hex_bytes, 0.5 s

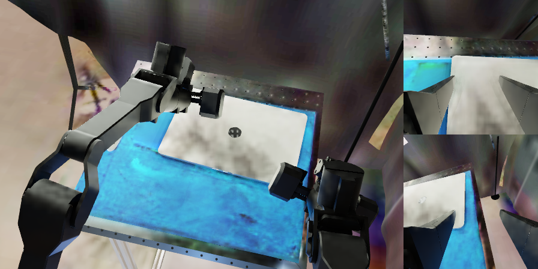R 219 690 410, 14 56 82, 91 24 -32, 68. L -25 699 637, 36 70 62, 92 -16 -35, 67. Camera 762, -1 79 61, 100 1 0

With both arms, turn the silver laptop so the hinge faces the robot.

7837CD8F384E8067E832E8BB6B19807C08F66DE349
